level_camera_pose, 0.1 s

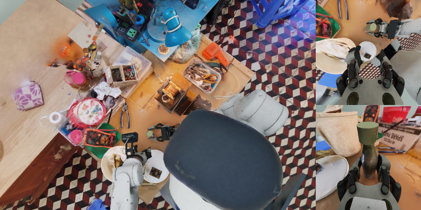R -47 1342 60, -99 7 -12, -12 0 99, 46. L -67 1160 -23, 17 91 37, 96 -24 15, 51. Camera 1420, 0 99 16, 100 0 0
R488835265401507488488500599046 L483790244517591537596476515051

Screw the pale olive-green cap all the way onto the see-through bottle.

R488835265401506488488500599001 L483790244517591537596476515050
